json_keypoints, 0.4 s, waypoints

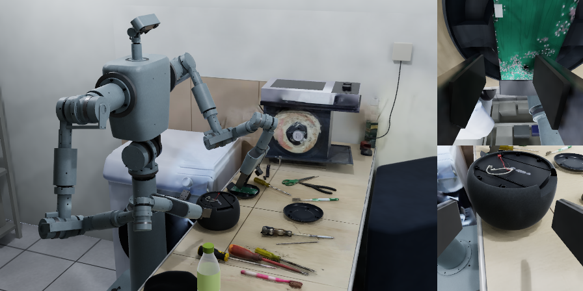R 356 -282 106, 20 86 -47, 97 -23 0, 88. L 392 122 40, -42 5 -91, -11 -99 0, 45. Camera 940 -1679 892, -32 88 -34, 94 34 0
{"right": {"points": [331.9, -385.6, 162.6, 303.1, -270.1, 106.5, 408.2, -294.5, 106.2]}, "left": {"points": [442.0, 116.2, 148.6, 388.5, 89.6, 39.5, 395.5, 154.2, 39.7]}}

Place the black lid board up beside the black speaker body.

{"right": {"points": [332.4, -386.6, 162.7, 304.1, -271.1, 106.6, 409.0, -295.7, 106.5]}, "left": {"points": [419.7, 100.4, 180.6, 365.3, 52.2, 71.0, 377.3, 159.5, 71.0]}}
